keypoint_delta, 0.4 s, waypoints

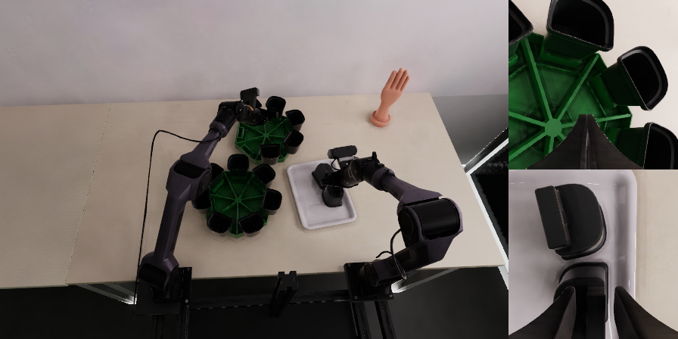R 279 915 486, -6 95 30, 98 0 19, 30. L 37 886 732, 50 74 45, 86 -43 -26, 0. Camera 1010, -1 86 50, 100 1 0

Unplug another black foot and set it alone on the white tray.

R498443503495501500504501502 L500500500
